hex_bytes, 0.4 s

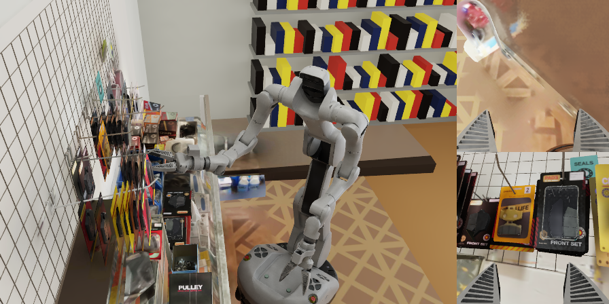R -337 1025 1435, -89 -31 -33, -30 -14 94, 95. L 308 1627 1230, -29 87 -40, -79 2 62, 119. Base. Camera 1446, 0 56 83, 100 0 0

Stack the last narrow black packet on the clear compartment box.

B029A88BC4CD9AA86632C80080080080080080001E800800800
